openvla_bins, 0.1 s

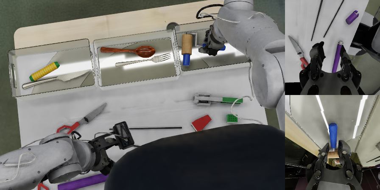R 212 -161 1134, -14 15 98, -7 98 -16, 28. L -83 180 1009, 44 14 89, 39 86 -33, 48. Camera 1117, 0 -16 -99

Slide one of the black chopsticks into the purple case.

128 128 128 128 128 128 60 128 129 128 128 128 128 104
